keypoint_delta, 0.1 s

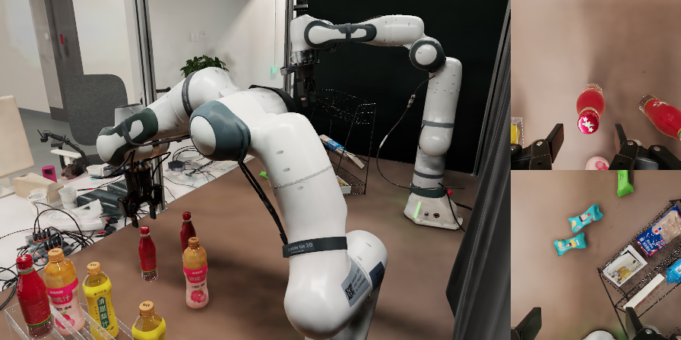R 232 319 1649, 17 98 -4, 47 -4 88, 88. L -336 554 1038, 2 100 1, 62 -2 78, 60. Camera 762, 0 35 94, 100 0 0

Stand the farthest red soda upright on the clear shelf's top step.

L497499503498503494494499496
